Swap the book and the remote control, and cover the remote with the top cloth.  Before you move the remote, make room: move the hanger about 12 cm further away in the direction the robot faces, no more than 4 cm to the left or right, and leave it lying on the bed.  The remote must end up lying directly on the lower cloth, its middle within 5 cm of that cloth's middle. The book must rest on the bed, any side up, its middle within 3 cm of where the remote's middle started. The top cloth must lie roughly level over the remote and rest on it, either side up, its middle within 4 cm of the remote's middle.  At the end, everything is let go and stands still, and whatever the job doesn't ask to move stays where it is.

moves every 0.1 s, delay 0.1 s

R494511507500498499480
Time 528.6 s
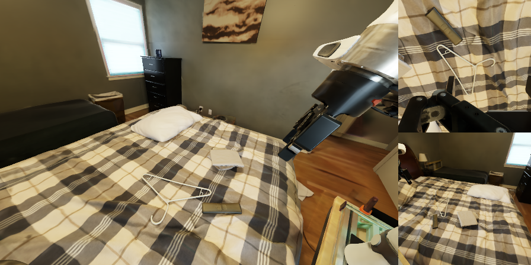C531 R551544308470595508440488421088e675478245

R488522514500497498480
R482532520500495498483
R479539525500494497494
R478541528500494497500
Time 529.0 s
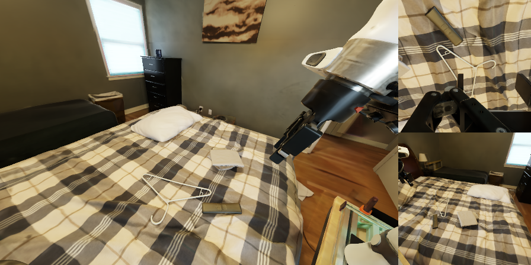C531 R549549311471595507441488420067e672475247

R477540529501494497500
R477539530501494497500
R477537530501494496500
R476536531501493496500
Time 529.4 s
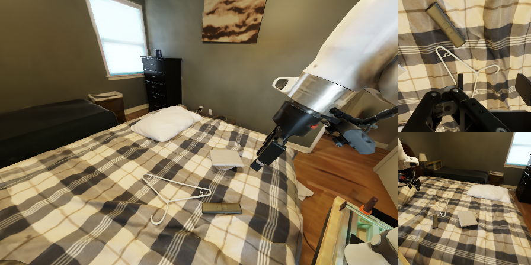C531 R543563317474596505445490417067e658466257

R475535532501493497500
R474536532501493497500
R475537532502493497500
R475537532502493497500
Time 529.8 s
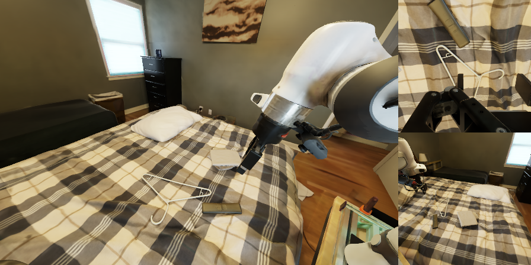C531 R537574324477597504450492414067e645462267

R474537531502493497500
R474537531501493497500
R474537532501493497500
R474537532501494497500
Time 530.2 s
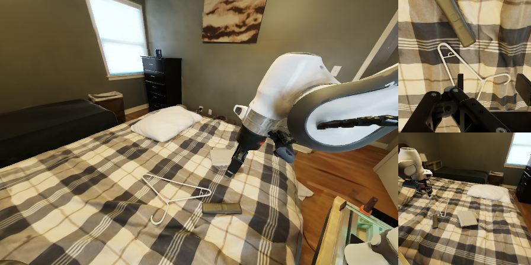C531 R531585331480598503454493411067e631461277

R474538533501494497500
R474538532502493497500
R473538532502493498500
R473538532502493498500
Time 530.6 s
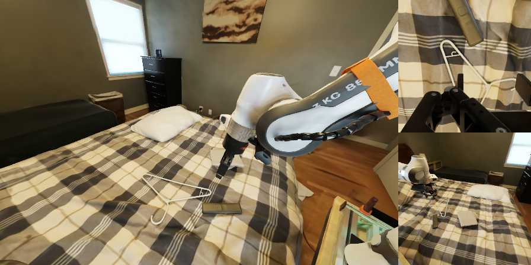C531 R526596338484599502459495409067e618464288

R474538532501493498500
R474538532501493498500
R474538533501493498500
R474538533502493498500
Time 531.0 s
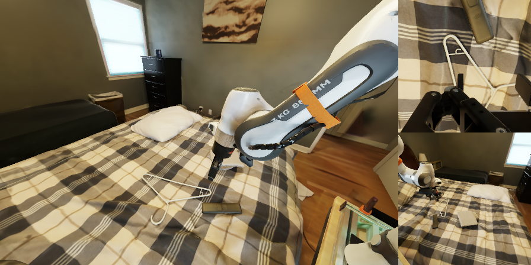C531 R520607344487599501464496407067e607470298

R473539532502493498500
R473539532502493498500
R473539531502493498500
R473539531502493498500
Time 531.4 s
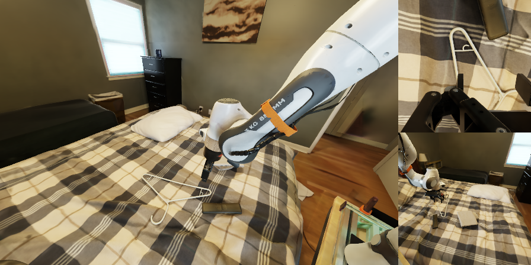C531 R515617351490599500468497405067e598477306

R473538531502493498500
R475536530502493498500
R477532527502494498500
R480527523501494497500
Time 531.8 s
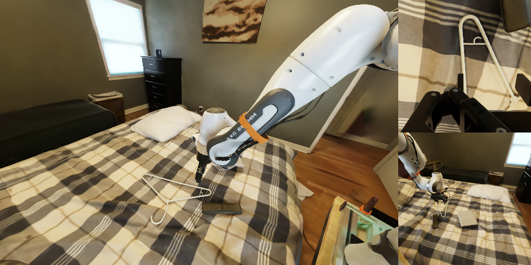C531 R508630358492600500473498404067e589487313

R486517517501496498500
R488512514501496498500
R491509513501496498500
R493507512501496497500
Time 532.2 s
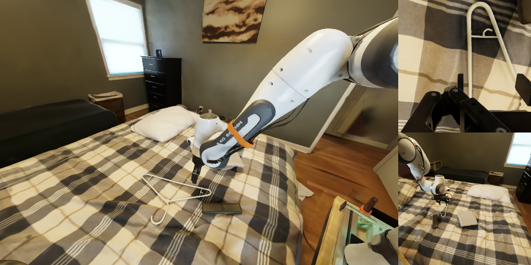C531 R505635362492600500475498403067e585493317

R494507511501496497500
R495507511502497497500
R495507510502497498500
R496506510501497498500
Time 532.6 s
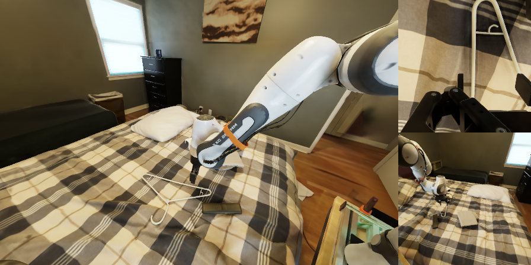C531 R503638364493600500477499403067e583496318

R496506509501497498500
R497503508501497498500
R498501507501497498500
R500499506501498498500
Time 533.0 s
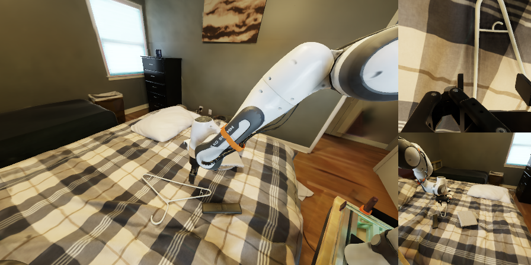C531 R502640365494600500478498403067e582499319

R500498505501498498500
R501497505501498498500
R501497505501498498500
R501498504
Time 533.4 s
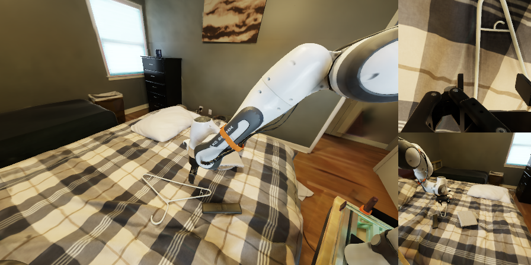C531 R502640365494600500478499402067e582499319

R501499502
hold
hold
hold
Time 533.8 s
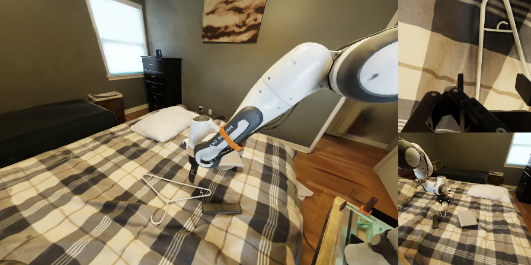C531 R502639366495600501479500402067e582499319

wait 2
R502511501
R503523502500501499500
R504533502
R502537503
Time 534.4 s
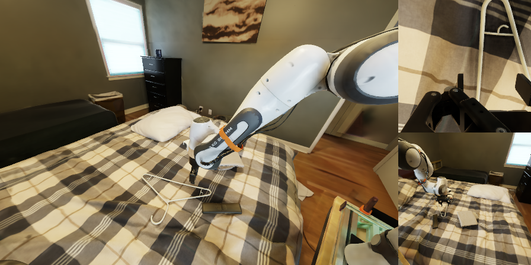C531 R503642366497600500479500402067e581500319

R498529504
R495525504
R494520504
R494517504501501502500
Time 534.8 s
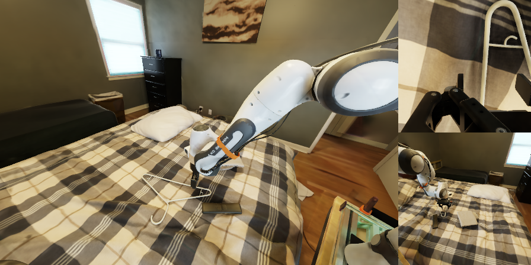C531 R505652366499600499479499402067e578507321

R494515504501501502500
R494513504502501503500
R494512503502501503500
R494509503502501503500
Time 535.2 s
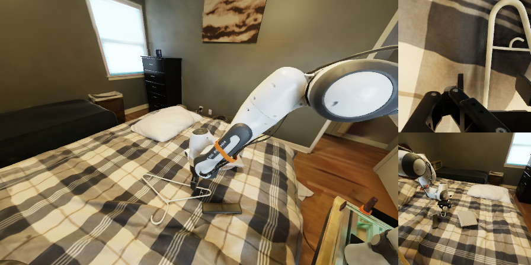C531 R505656366499600499479499402067e577510322

R494508502502501503500
R494507503501501503500
R495507503501501503500
R495507503501501503500
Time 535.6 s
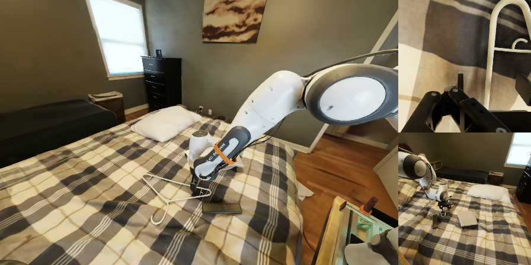C531 R505658366499600499479499402067e576511323

R495506503501501503460
R495505503502501503460
R495503503502501503460
R495502503502501503460
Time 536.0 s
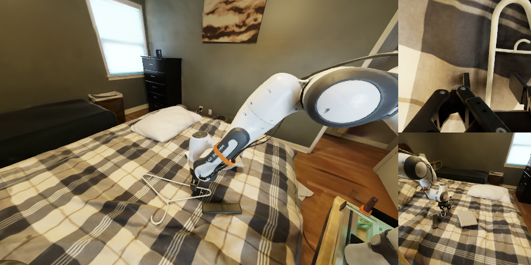C531 R505659366499600499479499402044e576512323

R495501502501501503460
R495501501501501502466
R497502500501501502476
R497502499501501502486
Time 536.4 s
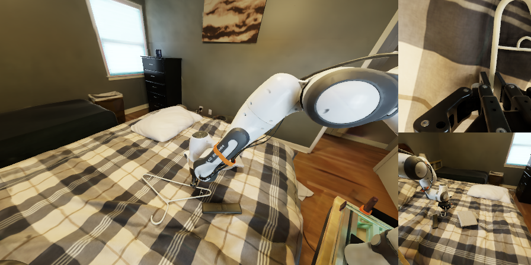C531 R504659367498600500479500402009e576512323

R498502500500501502491
R499502499500501501491
R500502499500501501491
R500502499
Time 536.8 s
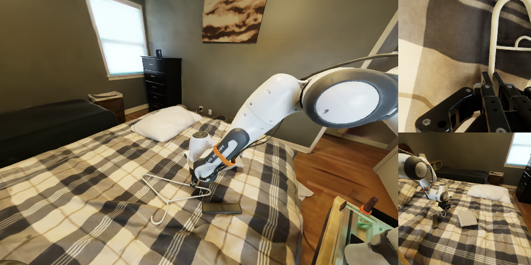C531 R503659367497600501479500402008e576513323

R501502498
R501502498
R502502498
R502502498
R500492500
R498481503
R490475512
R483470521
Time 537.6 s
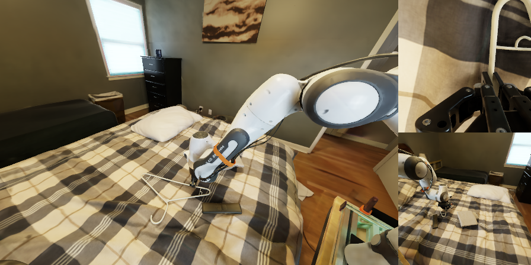C531 R503659368496600501479500402008e576513323

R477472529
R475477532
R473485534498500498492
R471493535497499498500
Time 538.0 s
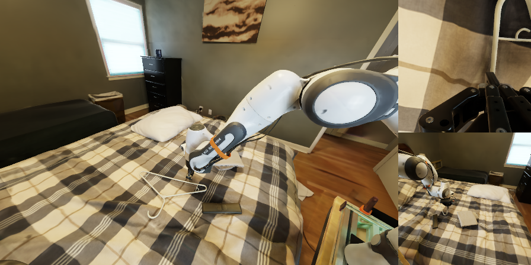C531 R496652377495600503477502403000e576515324

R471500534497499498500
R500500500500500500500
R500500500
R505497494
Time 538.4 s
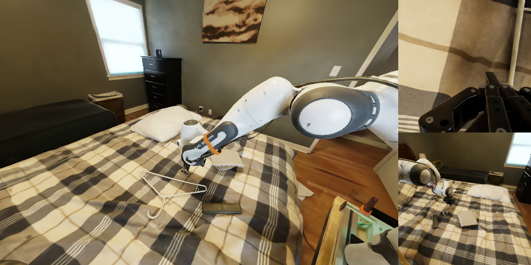C531 R491653383496600503476502403000e575521326

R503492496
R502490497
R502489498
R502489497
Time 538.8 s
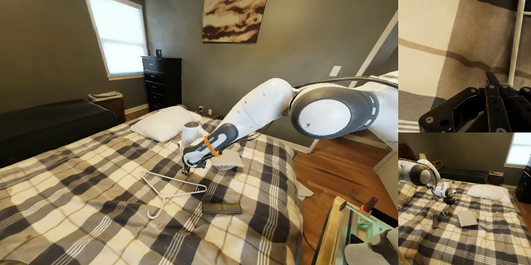C531 R492654382495600504476502403000e575520326

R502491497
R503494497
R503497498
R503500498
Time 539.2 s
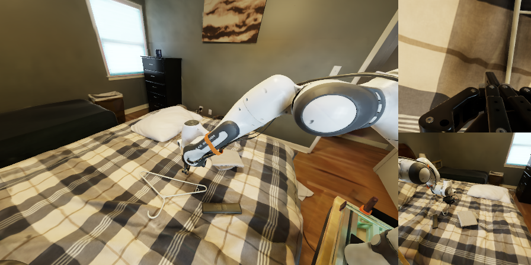C531 R492651382495600504476502403000e575519325

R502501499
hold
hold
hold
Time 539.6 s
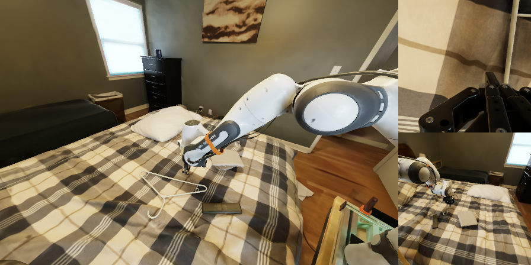C531 R492651381495600503476502403000e575518325

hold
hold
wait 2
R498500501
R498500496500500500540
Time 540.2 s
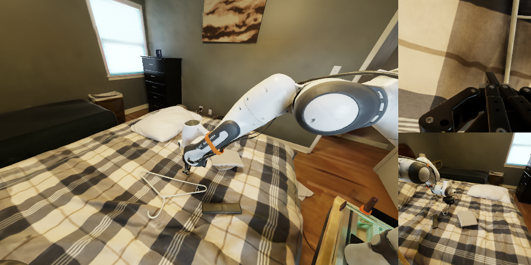C531 R493651381496600503476502403000e575518325

R498501490499499501540
R499502485499499501540
R500503482499498502540
R502504480499498502540
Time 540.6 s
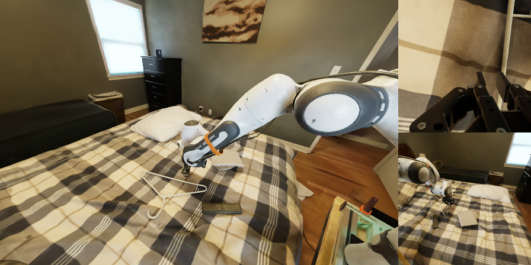C531 R492652380496600502477501403027e575518324

R501504480499498504536
R500503486500498504526
R500504489500499504516
R500505491501500503507
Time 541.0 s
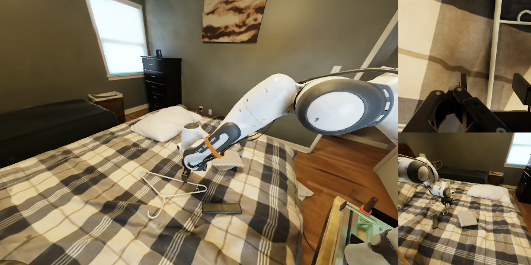C531 R493653375496600501479500402064e575517324

R499507493501500503500
R498508494501500503500
R498507496501500503500
R497509497501500503500
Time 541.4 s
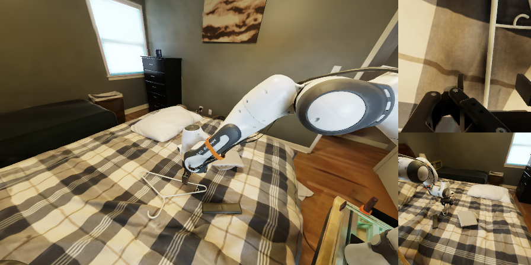C531 R493654373496600501479500402067e575517323

R497511498501500503500
R496511499501500503500
R496510499501500504460
R495509500501500504460
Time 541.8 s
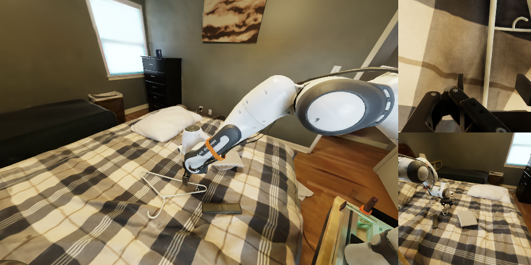C531 R494655373496600501479500402064e575517323

R495508500501500504460
R495508500501500503460
R495507500501500503460
R496507500501500503466
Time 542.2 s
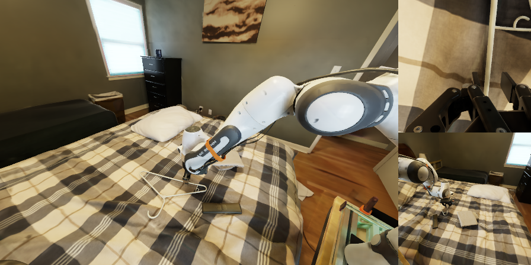C531 R493656373495600501479500402023e574518324

R497505499500500502476
R498502499500500501487
hold
hold
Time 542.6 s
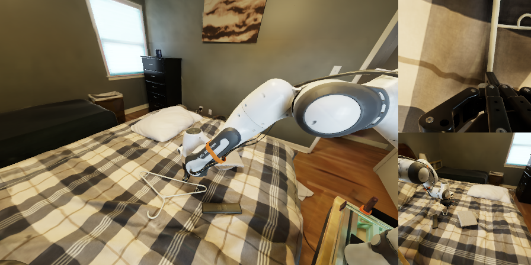C531 R492657373493600502479500402000e574519324

hold
hold
hold
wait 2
R501500501500500500524
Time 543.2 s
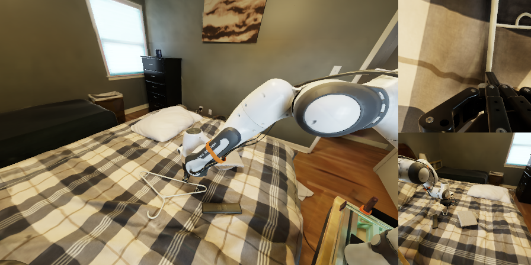C531 R492657373493600501479500402000e574519324

R501500501500500500524
R501500501500500500521
R501500501500500500511
hold
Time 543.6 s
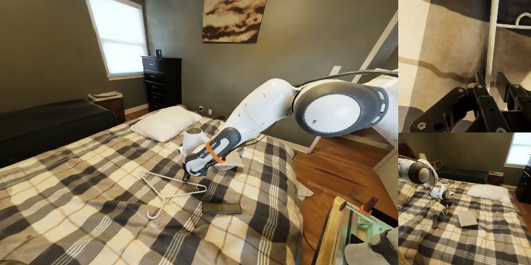C531 R493657373493600501479500402024e574519324

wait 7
R500502499
R500504499
R500506499
R500507499
R499507500
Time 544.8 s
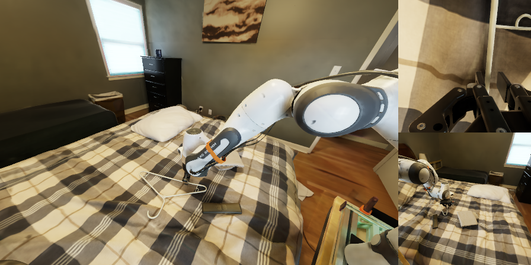C531 R493658373493600501479499402023e574519324

R499507500
R498505501
R498504501
R498504501501500500476
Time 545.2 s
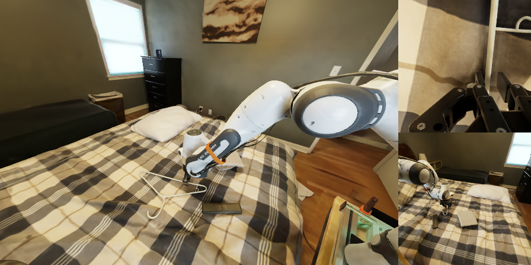C531 R493659372493600501479499402023e574520324

R498504501501500500476
R498504501501500500479
R498504501501500500490
R498504501500500500491
